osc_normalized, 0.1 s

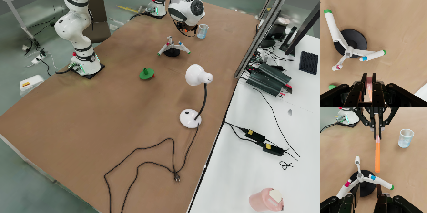R 520 -86 281, -32 64 -70, 90 42 -3, 34. L 462 96 261, 22 -37 -90, 93 36 7, 12. Camera 862 -1159 882, -23 54 -81, 88 48 7

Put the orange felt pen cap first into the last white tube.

[-0.016, 0.036, -0.033, 0.003, -0.002, 0.002, 0.28, -0.021, -0.050, 0.001, -0.033, 0.024, 0.029, 1.00]
